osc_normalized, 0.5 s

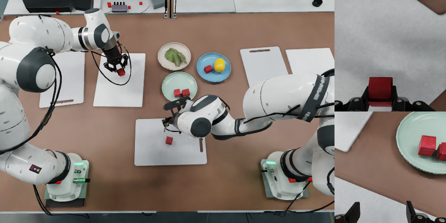R 236 5 96, 42 24 -87, 39 -92 -7, 67. L 523 293 59, -27 -16 -95, 47 -88 2, 32. Camera -92 26 1038, 36 1 -93, -1 -100 -1

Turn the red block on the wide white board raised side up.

[0.139, -0.045, 0.005, -0.082, 0.164, 0.246, -0.52, -0.002, 0.001, -0.007, 0.148, -0.269, 0.002, 1.00]
